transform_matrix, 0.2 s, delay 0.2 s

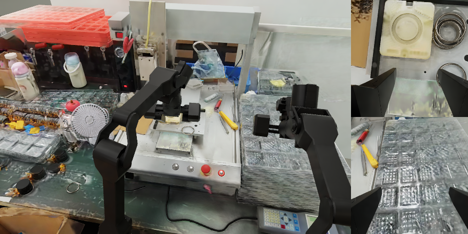R 346 -222 282, 75 -1 -66, -1 -100 0, 86. L 397 126 222, 40 5 -92, 9 -100 -1, 55. Camera -266 -5 778, 77 14 -62, 18 -98 0
right matrix: 0.658 -0.012 0.753 0.346 -0.007 -1.000 -0.010 -0.222 0.753 0.002 -0.658 0.282; gripper: 0.086
left matrix: 0.914 0.088 0.395 0.397 0.076 -0.996 0.046 0.126 0.398 -0.012 -0.917 0.222; gripper: 0.055

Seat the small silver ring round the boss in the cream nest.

right matrix: 0.657 -0.012 0.754 0.346 -0.006 -1.000 -0.010 -0.222 0.754 0.002 -0.657 0.282
left matrix: 0.916 0.012 0.402 0.393 0.006 -1.000 0.016 0.073 0.402 -0.012 -0.915 0.217; gripper: 0.056
